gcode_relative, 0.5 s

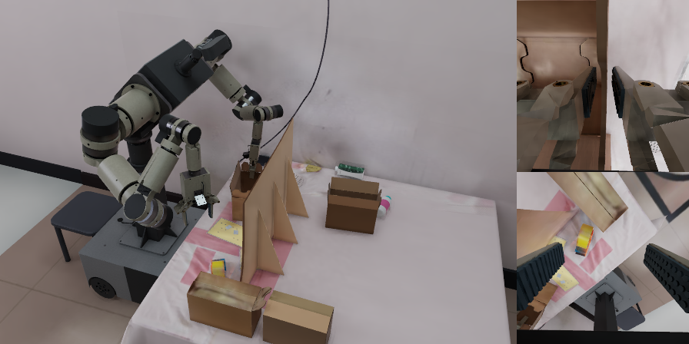R 329 -438 382, -1 -1 -100, -69 -72 2, 76. L 263 221 118, -10 -2 -99, -21 98 0, 16. Camera 886 -1413 1325, -28 78 -56, 94 34 0

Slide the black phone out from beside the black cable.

T2 G91 G1 X2.4 Y1.7 Z29.2 A0.1 B0.1 C-0.1 S32.2
